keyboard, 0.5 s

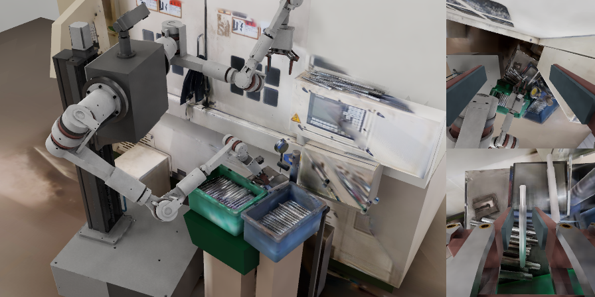R 168 1256 1610, 47 82 32, 57 0 -82, 25. L 227 879 1828, -1 100 1, 94 1 -33, 78. Camera 1333, 0 56 83, 100 0 0

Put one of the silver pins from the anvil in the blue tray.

R> d6 f12 w6 x10
